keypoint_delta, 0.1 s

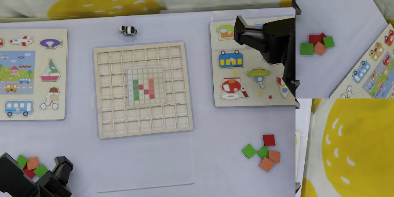R 221 621 311, -14 59 80, 98 -1 18, 107. L -229 788 11, -37 86 36, 70 0 72, 99. Camera 837, 0 97 23, 100 0 0

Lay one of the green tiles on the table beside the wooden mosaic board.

L502508500459492477519491539
